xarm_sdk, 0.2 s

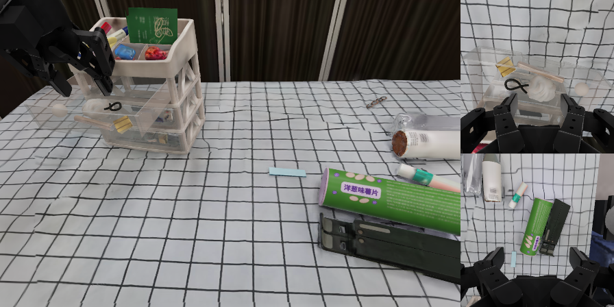R 332 -252 315, -1 0 -100, -100 1 1, 85. L 433 258 205, 34 1 -94, -1 100 1, 56. Camera 78 27 378, 74 2 -67, 0 -100 -3
right.set_servo_cartesian([332.3, -251.5, 315.2, 179.7, 0.2, -90.8])
right.set_gripper_position(849)
left.set_servo_cartesian([432.9, 258.0, 205.2, 179.4, 19.9, -179.9])
left.set_gripper_position(560)

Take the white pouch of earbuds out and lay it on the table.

left.set_servo_cartesian([440.6, 262.7, 190.6, 180.1, 17.7, -178.3])
left.set_gripper_position(704)
